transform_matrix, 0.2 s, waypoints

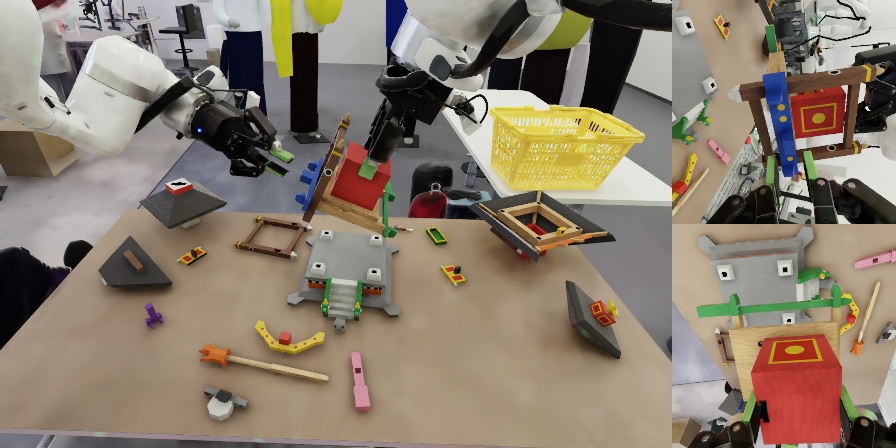R 454 -23 312, 4 36 -93, -100 8 -1, 69. L 486 121 291, -31 -88 -35, -4 -35 94, 27. Camera -101 18 577, 82 1 -57, 3 -100 2
right matrix: -0.073 -0.997 0.037 0.454 -0.930 0.081 0.360 -0.023 -0.361 -0.008 -0.932 0.312; gripper: 0.069
left matrix: 0.949 -0.045 -0.312 0.486 -0.307 -0.352 -0.884 0.121 -0.070 0.935 -0.348 0.291; gripper: 0.027

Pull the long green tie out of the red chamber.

right matrix: -0.072 -0.997 0.037 0.454 -0.930 0.081 0.358 -0.023 -0.360 -0.008 -0.933 0.312; gripper: 0.029
left matrix: 0.949 -0.038 -0.314 0.477 -0.307 -0.350 -0.885 0.131 -0.077 0.936 -0.344 0.286; gripper: 0.032
